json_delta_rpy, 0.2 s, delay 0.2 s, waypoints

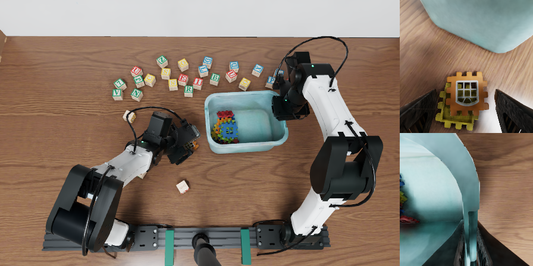R 364 -244 103, -1 1 -100, 6 -100 -1, 13. L 299 65 31, 31 -53 -79, -86 -51 1, 69. Camera 20 37 893, 35 -2 -94, -1 -100 2

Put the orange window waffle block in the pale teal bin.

{"right": {"position": {"x": -0.1, "y": -0.4, "z": 0.5}, "rotation": {"roll": -0.2, "pitch": 0.4, "yaw": 0.0}, "grip": 0.06}, "left": {"position": {"x": 0.3, "y": -2.6, "z": -7.7}, "rotation": {"roll": 1.3, "pitch": 0.8, "yaw": 0.2}, "grip": 0.70}}
